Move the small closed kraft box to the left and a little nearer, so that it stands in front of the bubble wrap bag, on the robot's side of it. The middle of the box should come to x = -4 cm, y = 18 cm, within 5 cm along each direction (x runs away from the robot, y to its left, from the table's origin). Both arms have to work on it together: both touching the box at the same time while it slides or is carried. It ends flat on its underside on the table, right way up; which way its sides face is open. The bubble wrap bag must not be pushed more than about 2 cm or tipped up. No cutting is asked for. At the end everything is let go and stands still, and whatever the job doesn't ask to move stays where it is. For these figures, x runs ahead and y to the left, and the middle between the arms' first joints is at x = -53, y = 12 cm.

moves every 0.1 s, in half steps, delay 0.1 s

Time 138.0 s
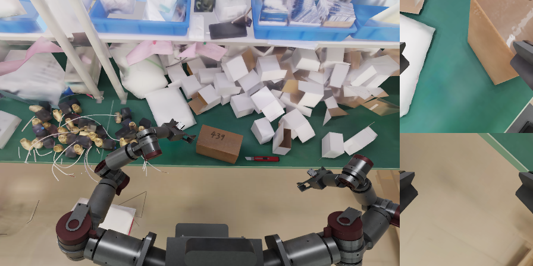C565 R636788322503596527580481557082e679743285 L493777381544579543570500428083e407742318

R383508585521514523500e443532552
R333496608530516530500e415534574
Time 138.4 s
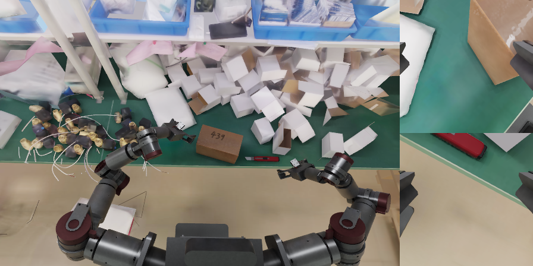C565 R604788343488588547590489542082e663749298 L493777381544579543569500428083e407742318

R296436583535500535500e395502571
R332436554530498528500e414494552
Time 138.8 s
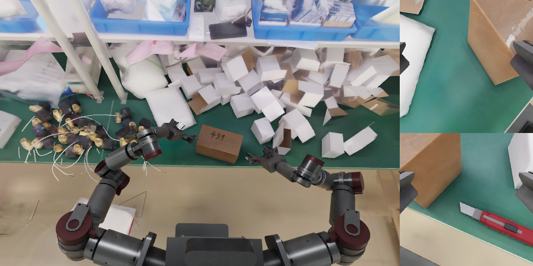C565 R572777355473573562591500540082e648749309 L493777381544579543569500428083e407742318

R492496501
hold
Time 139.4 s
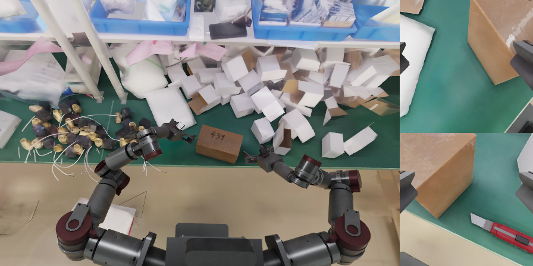C565 R569776356471571564591501541082e646749309 L493777381545579543569500428082e407743318

R494522515500500500490 L510524503500500500490
R494524515500500500490e486538474 L512522502500500500490
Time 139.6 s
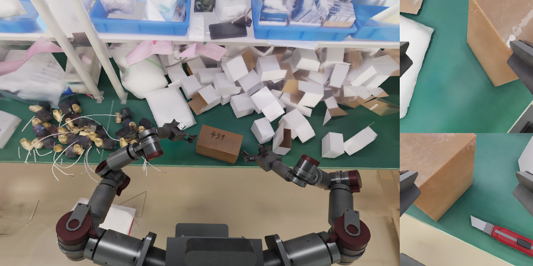C565 R567778358470571564591501542076e646751308 L495779381545578543569500428076e408743317

R497516508500500500490e480540474 L506516501500500500490
R494524501498502500490 L506516501500500500490
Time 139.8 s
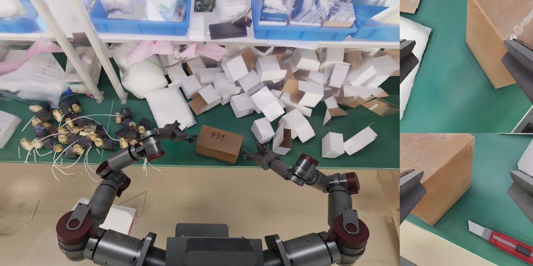C565 R568780360471571564591500542068e645754306 L496781381545579543569500428069e408744317

R495526505500500500490 L504522501500500500490
R495524505500500500490 L504522501500500500490
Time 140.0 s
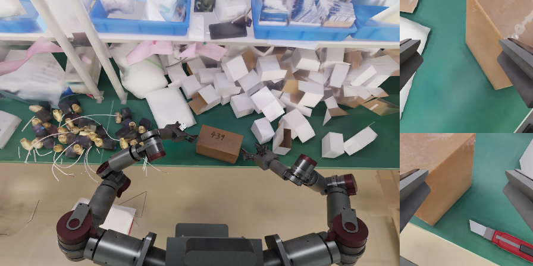C565 R566782360470571564591500542061e644756304 L496783382545578543569500428061e408745316

R499524504498500500490e495522480 L502522502500500500490
R497520505498500500490e493524479 L502520500500500500490
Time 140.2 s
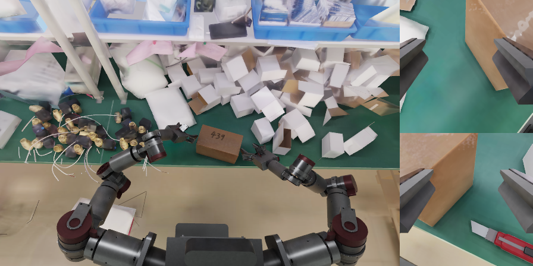C565 R567784361471571564591500542054e644758303 L496785382545578543569500428054e408746315

R496520503498502500490 L502518500498500500490
R496518503500500500490 L502516500500500500490
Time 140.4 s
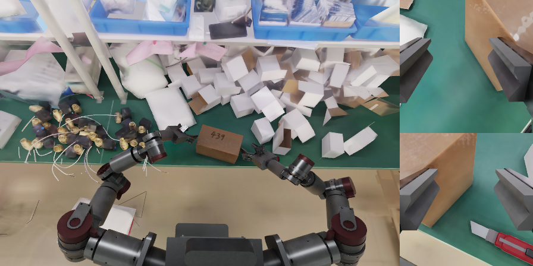C565 R567786362471571564591500541047e644759301 L496787382545579543569500428047e408747315

R496516503500498500490 L502514502500500500490
R498514502500500500490 L502514500500500500490
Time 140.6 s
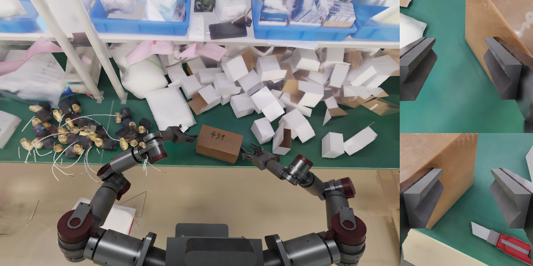C565 R566788362471571564591500541039e644760300 L497789382545579543569500428039e408748314

R497510505500500500490 L504508499500500500490
R494510503500500500490 L504508499498500500490
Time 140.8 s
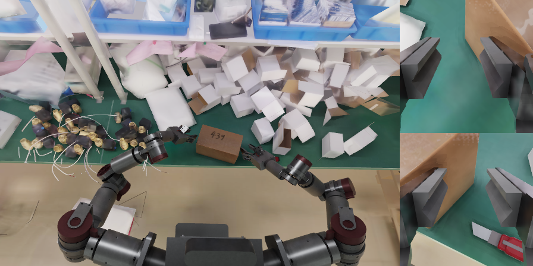C565 R566789362471571564591500541034e644760300 L497789382545579543569500428034e408748314

R494508503500500500494 L506506499500500500494
R494506503 L506506499
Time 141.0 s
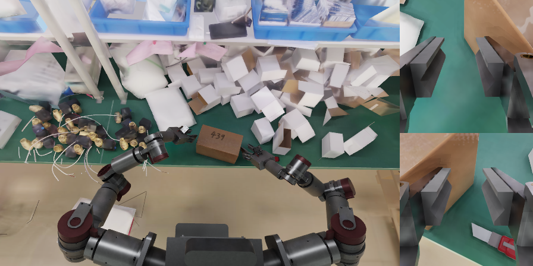C565 R565790363471571564591500541028e644761300 L497790382545579543569500428027e409748314

R494506503 L506506499
R496506503e491510493 L506506497
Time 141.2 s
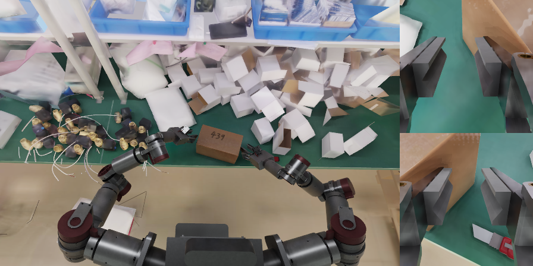C565 R565790363471571564591500541027e644761299 L498791382545578543569500427026e409748314

R496504501e493510493 L502504498
R494502499 L502500500
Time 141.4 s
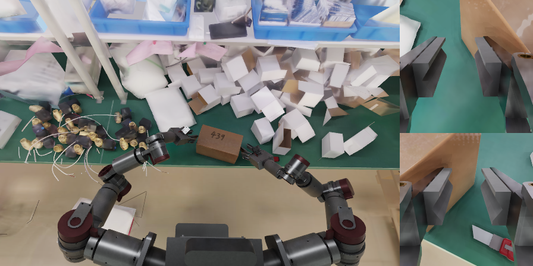C565 R565791364471571564591500541027e643762299 L499791382545579543569500427026e409749314

R494500501 L504498499
R494498501 L504498499
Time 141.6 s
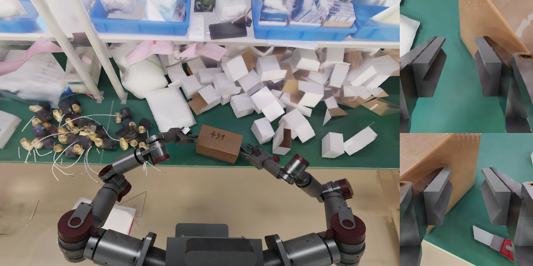C565 R565791364472571564591500541026e643762299 L499791381545579543569500427026e410749314

R494498499 L504500499
R494498499 L504498499
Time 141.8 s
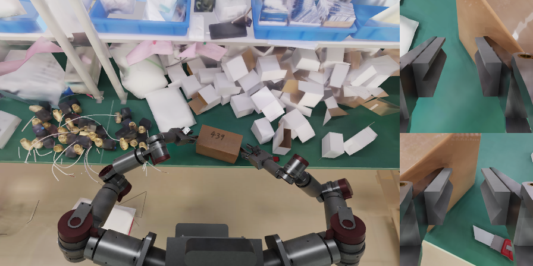C565 R564791364472572564591500541026e642762299 L499791381545579543569500427026e410749314

R494498501 L504498497
R492498501 L506498497
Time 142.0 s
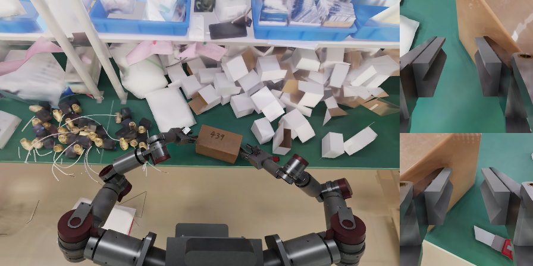C565 R564791364472572564591500541026e642762299 L499791382544579543569501428026e410749314

R492498501 L506498499
R492496501 L506498499
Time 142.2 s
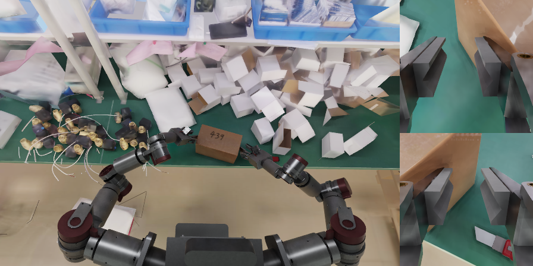C565 R564791364472572564591499541026e641762299 L499791381544579543569501428026e411748314

R492496501 L506498497
R492496501 L506498497
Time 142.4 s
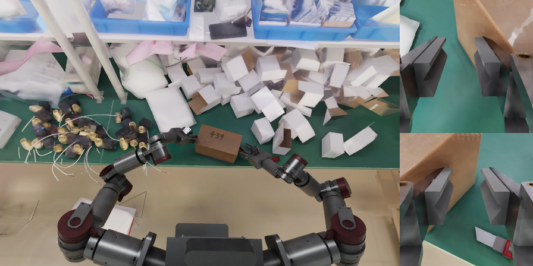C565 R563791364472572564591499541025e641762300 L499791382544579543569501428025e411748314

R492496501 L508498497
R492496501 L506496497
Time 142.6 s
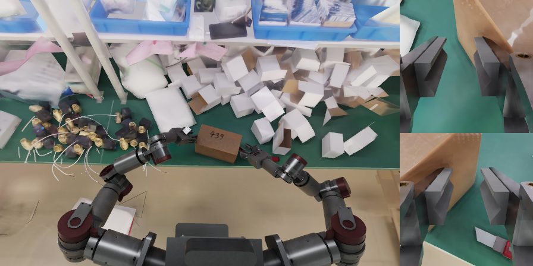C565 R563791364472572564591499541025e640762300 L499791382543579543570501428025e411748314

R494498501e491508495 L506498497
R496498501e493508493 L506498497
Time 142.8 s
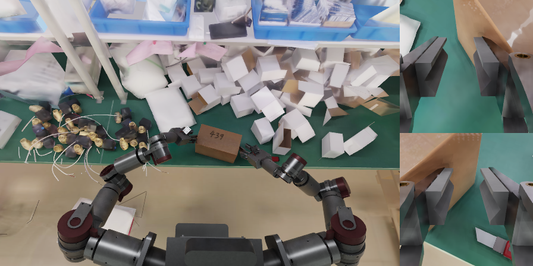C565 R563791364473572564591499541025e640762300 L499791382543579543570501428024e411748314

R494500499 L506498497
R494498499 L506498497
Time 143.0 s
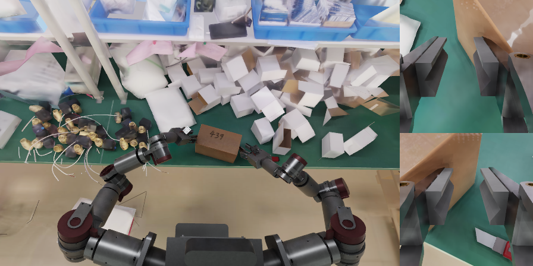C565 R563791364472572564591499541025e639763299 L499791382543579543570501428024e411748314

R496498499 L506498497
R496498499 L506498497
R494498499 L506498497
R494498499 L506498497
R496498499 L506498497
R496498499 L506498497
R494498499 L506498497
R494498499 L506498497
R496498499 L506498497
R490496501500496502500 L497496494500498498500
R484494504500494502500 L489494491500496498500
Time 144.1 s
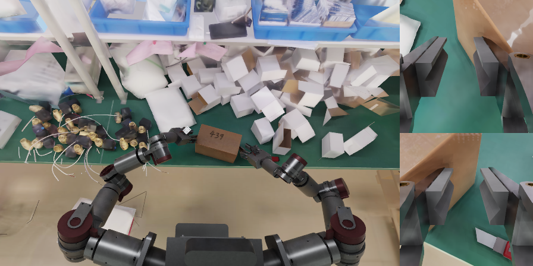C565 R563791364472572563591499541024e639763299 L499791381543579544570501429024e411749314

R478494505500492502500 L482496488500494500500
R475494506500492500500 L480496487500492500500
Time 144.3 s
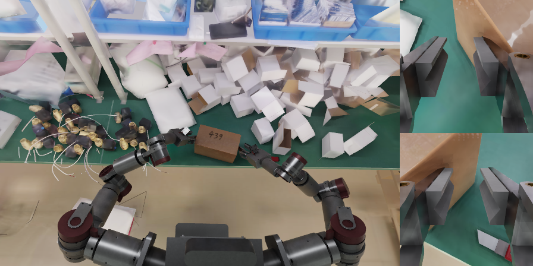C565 R561791365470572562590499544024e639762300 L497791380542579545572501430024e410749313

R473496506500492500500 L478498487500492498500
R471494508500492502500 L478498487500494498500
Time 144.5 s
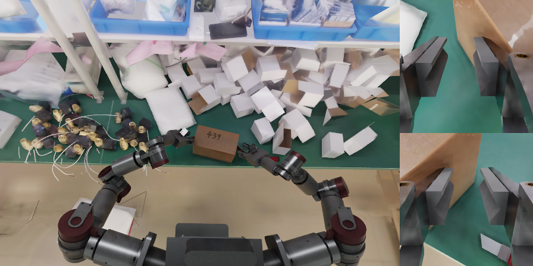C565 R559791366469573561589499546024e638762301 L494791379540579546574501433024e408750313

R473494508500490502500 L478498487500492500500
R480494505500494502500 L487500492
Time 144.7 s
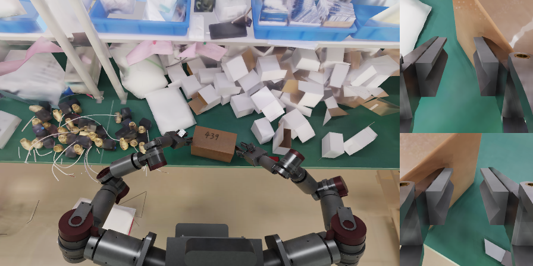C565 R557791366467573560587499549024e638762301 L492790378539579547576501434024e407751312

R480496503500496502500e487506496 L489500491500496498500
R473496506500492502500e483506496 L481498491500494498500
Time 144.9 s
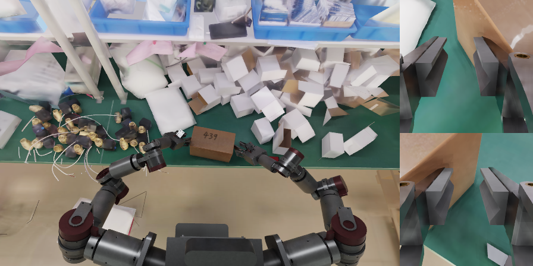C565 R555790367466573560586498551024e636762301 L490791377538579548577501436024e406752311

R468498504501492504500 L476498489500494500500
R470496504500492502500 L478498489500494500500
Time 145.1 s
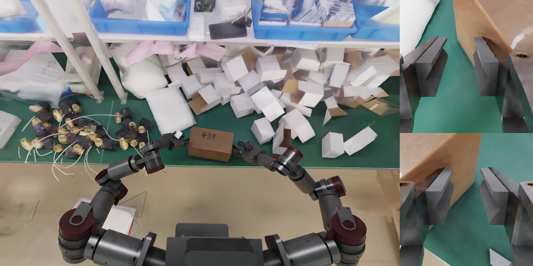C565 R552790368464572559585499553024e635762301 L487790376537579549579501438024e404753310

R472496504500492502500 L480500489500494498500
R470494504500494502500 L478500489500494498500
